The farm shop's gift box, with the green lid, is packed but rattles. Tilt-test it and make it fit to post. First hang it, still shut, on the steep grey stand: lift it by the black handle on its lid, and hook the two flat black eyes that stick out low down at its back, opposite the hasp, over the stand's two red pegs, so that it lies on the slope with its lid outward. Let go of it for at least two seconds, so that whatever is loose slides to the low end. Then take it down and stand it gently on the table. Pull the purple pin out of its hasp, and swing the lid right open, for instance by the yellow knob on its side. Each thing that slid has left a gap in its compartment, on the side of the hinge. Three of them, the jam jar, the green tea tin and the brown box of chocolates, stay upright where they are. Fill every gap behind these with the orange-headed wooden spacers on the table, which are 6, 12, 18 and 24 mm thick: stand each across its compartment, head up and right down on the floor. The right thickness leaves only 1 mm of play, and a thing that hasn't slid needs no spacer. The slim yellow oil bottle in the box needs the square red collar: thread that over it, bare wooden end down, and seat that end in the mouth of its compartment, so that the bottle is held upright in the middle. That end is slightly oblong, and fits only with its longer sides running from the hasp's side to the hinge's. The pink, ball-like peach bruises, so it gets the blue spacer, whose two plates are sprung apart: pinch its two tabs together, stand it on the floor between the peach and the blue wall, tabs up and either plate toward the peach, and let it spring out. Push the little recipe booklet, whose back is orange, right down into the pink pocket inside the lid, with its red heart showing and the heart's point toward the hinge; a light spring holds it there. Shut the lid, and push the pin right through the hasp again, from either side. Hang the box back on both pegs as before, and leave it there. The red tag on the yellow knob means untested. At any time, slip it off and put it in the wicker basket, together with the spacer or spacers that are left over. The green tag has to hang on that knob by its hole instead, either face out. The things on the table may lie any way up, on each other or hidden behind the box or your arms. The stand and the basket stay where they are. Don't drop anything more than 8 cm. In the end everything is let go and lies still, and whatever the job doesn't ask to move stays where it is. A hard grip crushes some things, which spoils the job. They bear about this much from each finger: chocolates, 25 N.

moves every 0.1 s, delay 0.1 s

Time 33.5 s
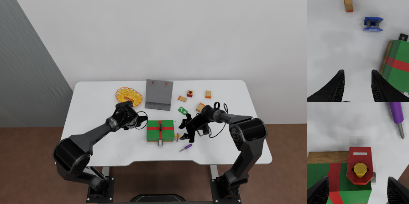C558 R538737346451587496500495400060 L474717351493596528596498528032

L501503501
L501503501
L500502501
hold
hold
hold
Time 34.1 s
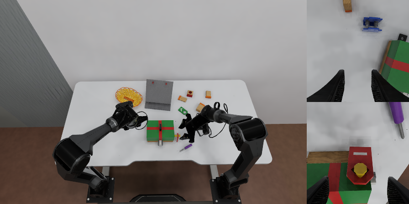C558 R538737346451587496501495400060 L474718351494596529596498528032

hold
R495505498499500501500
R491511496
R490515497
R490516496
R493513497
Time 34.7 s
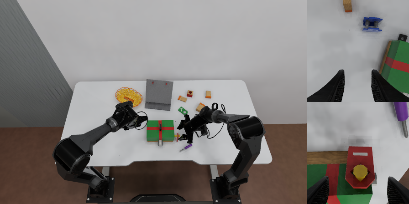C558 R536740346450587496500495400060 L474718351494596529596498528032

R495511497
R498507498
R499505498
R500503497
R500503497
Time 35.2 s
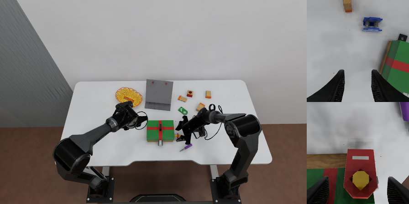C558 R534743346450587496500495400060 L474718351494596529596498528032

R500503497
R500503497
R500502498
hold
R500501500499500500462
R500500500500500500462
R500500500500500500476
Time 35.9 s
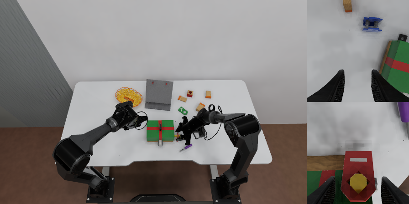C558 R534743345450587495500494400040 L474718351494596529596498528032

R500499500500500500489
R500499500500500500489
R500499500500500500489
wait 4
R501500500500499498490
R502500501500499495490
R502500501500499492490
R503500501501499490490
